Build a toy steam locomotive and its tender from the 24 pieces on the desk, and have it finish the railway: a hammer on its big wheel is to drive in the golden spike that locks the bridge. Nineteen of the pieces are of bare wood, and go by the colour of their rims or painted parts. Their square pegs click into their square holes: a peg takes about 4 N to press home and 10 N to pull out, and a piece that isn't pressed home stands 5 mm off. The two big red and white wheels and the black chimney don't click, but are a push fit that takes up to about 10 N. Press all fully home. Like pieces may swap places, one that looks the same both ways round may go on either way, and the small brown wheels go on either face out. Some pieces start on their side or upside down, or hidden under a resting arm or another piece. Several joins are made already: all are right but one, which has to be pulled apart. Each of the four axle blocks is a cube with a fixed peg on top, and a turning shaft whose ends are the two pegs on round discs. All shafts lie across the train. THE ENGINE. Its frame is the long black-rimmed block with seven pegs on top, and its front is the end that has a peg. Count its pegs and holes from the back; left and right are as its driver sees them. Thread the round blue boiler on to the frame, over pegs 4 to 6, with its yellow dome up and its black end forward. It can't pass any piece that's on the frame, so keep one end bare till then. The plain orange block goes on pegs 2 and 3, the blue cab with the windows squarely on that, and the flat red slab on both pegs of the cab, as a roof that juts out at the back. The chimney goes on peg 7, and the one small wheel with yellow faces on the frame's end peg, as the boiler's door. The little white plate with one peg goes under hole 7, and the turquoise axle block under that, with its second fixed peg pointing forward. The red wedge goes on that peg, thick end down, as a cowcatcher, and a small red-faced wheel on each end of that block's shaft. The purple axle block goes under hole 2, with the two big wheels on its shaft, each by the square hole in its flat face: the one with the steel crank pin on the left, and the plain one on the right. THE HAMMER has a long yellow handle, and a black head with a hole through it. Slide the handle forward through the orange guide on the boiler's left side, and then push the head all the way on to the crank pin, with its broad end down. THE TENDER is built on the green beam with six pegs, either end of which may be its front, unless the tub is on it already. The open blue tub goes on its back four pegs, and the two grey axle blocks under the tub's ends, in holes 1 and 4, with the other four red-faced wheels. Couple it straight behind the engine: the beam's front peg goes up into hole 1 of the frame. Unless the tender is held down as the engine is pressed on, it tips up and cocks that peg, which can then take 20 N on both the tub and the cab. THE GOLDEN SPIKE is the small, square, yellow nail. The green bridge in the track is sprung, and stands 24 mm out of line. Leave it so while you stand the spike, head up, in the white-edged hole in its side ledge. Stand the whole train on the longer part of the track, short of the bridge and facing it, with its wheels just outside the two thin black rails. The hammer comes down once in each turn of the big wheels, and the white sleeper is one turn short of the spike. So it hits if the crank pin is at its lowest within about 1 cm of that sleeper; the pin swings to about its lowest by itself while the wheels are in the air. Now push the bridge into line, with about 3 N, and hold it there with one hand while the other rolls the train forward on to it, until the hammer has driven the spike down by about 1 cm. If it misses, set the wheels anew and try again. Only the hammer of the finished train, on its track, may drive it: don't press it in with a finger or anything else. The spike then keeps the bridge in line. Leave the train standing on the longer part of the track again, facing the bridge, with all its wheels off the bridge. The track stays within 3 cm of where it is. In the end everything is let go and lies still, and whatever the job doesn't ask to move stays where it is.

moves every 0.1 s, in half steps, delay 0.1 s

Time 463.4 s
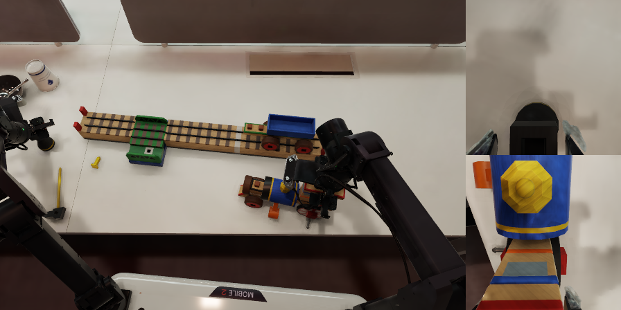C564 R551689315488599504523499597045 L353705364481587546593501537048

L498504504
hold
hold
hold
L500500500502498500460
L500500500502498500460
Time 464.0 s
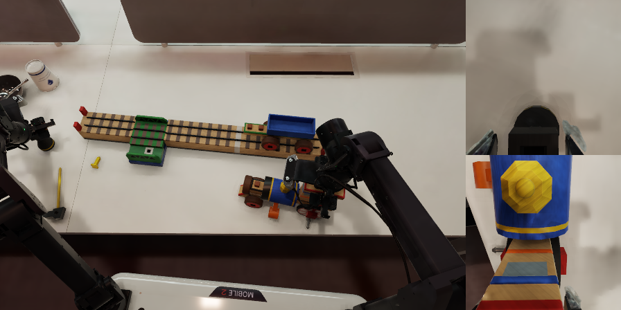C564 R551689315488599504523499597045 L353706365481587546593501538035

L502500500500498500465
L502500498500500500471
L502500498500500500471
L502500498500500500471
hold
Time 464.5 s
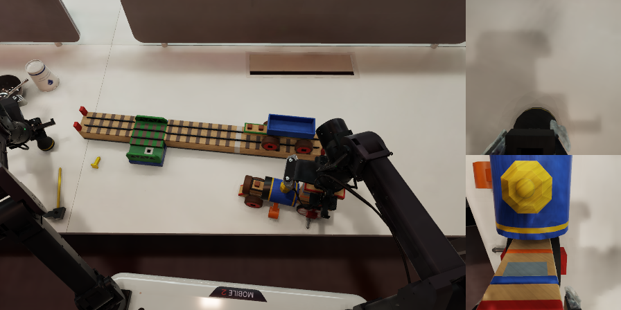C564 R551689315488599504523499597045 L353706365480586546592501538030

hold
hold
hold
R504478500500500500521 L502480498
R506458498500500500521 L502458498
R508442497500500502512 L506436502
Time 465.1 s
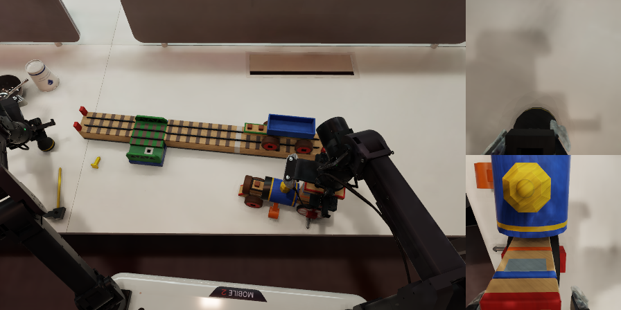C564 R551687315488599504523499597059 L354705365481587545592500538030

R510438493 L509422509506500500490
R498434502505496508500 L536420519511498491490
R483434509511494513500 L562420528515498483490
R473450516517492519500 L577430533516498477490
R469464520517490519500 L573442533516498477490
